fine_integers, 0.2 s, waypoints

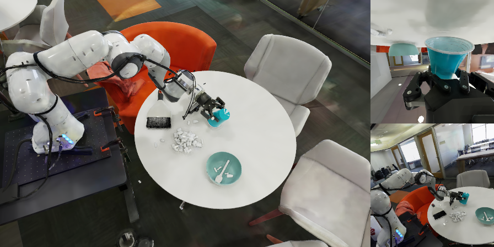R 747 -133 106, 39 -90 -18, 92 39 2, 72. Camera 296 -700 1062, 22 52 -83, 93 -36 2
74681,-13329,10583,10188,15133,-8244,7197

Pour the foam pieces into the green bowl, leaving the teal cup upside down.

73655,-13427,10190,10442,15025,-8760,7166
